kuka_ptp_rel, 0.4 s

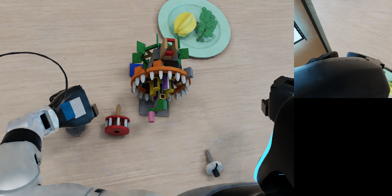R joints -80 -109 82 -33 -79 -18 -7, 263 -247 187, 48 -62 -62, 7 73 -68, 17, tips -33 73 132, -33 96 124, -59 42 53. L joints -41 70 -53 27 73 -21 52, 268 254 51, 21 14 -97, 22 -97 -9, 23, tips 25 68 118, 25 99 120, 54 44 49. Camera 6 210 728, 41 -20 -89, -6 -98 19

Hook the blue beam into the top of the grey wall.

R: PTP_REL {A1 0.16, A2 -0.20, A3 -0.27, A4 -0.13, A5 0.09, A6 -0.10, A7 -0.03}
R: GRIP(23.4)
L: PTP_REL {A1 2.24, A2 -2.89, A3 1.31, A4 2.95, A5 -2.25, A6 3.33, A7 2.12}
L: GRIP(30.0)
